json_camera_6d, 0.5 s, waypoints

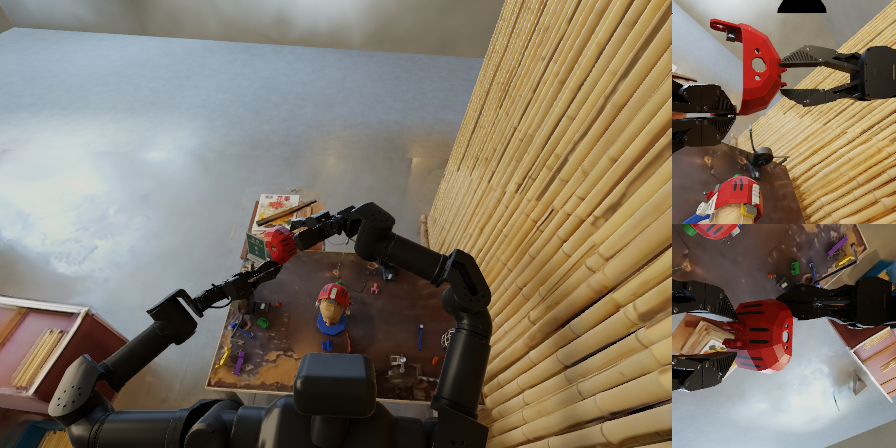R -127 40 1050, -58 23 78, -43 -90 -5, 41. L -196 140 1073, 71 -36 61, 42 90 5, 4. Camera 1261, 2 -66 -75
{"right": {"position": [-0.127, 0.040, 1.050], "rotation": [-0.697, 0.361, -0.620, -0.425, -0.904, -0.049], "gripper": 0.041}, "left": {"position": [-0.196, 0.140, 1.073], "rotation": [0.567, -0.224, -0.793, 0.425, 0.904, 0.048], "gripper": 0.004}}

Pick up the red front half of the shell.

{"right": {"position": [-0.129, 0.043, 1.053], "rotation": [-0.696, 0.364, -0.619, -0.429, -0.902, -0.048], "gripper": 0.000}, "left": {"position": [-0.196, 0.140, 1.073], "rotation": [0.564, -0.227, -0.794, 0.419, 0.907, 0.037], "gripper": 0.000}}
